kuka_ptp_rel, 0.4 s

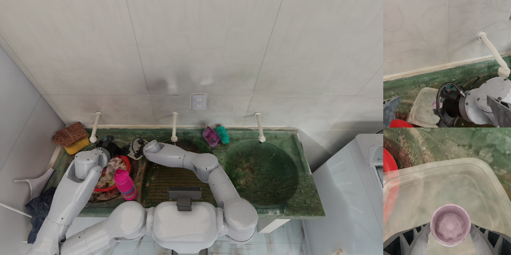R joints -20 -107 -9 -47 97 29 -24, 496 298 25, 47 48 -74, 70 -71 -1, 34. L joints 2 28 -27 -136 -116 53 10, 355 306 339, 78 -20 -59, -25 -97 0, 83. Camera -178 -30 1237, 57 1 -82, 1 -100 -1

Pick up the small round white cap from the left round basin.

R: PTP_REL {A1 0.47, A2 1.06, A3 0.53, A4 -2.24, A5 0.60, A6 0.32, A7 -1.34}
R: GRIP(0.0)
L: PTP_REL {A1 -0.25, A2 0.02, A3 0.47, A4 0.18, A5 1.78, A6 -0.30, A7 -2.05}
